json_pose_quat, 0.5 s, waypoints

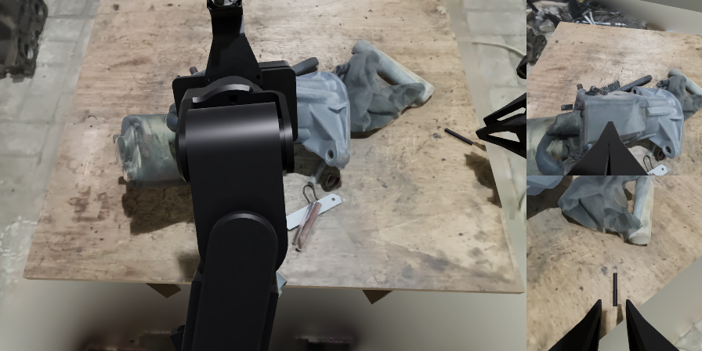R 567 -60 54, 38 56 -74, 83 -56 0, 23. L 515 279 207, 79 9 -60, 12 -99 0, 0. Camera 244 233 548, 44 4 -90, 4 -100 -3
{"right": {"position": [0.567, -0.060, 0.054], "rotation": [0.169, -0.823, -0.438, -0.319], "gripper": 0.023}, "left": {"position": [0.515, 0.279, 0.207], "rotation": [0.025, -0.893, -0.056, -0.446], "gripper": 0.000}}

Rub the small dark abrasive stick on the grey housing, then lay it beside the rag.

{"right": {"position": [0.563, -0.069, 0.072], "rotation": [0.174, -0.820, -0.437, -0.326], "gripper": 0.024}, "left": {"position": [0.506, 0.281, 0.224], "rotation": [0.028, -0.883, -0.057, -0.465]}}
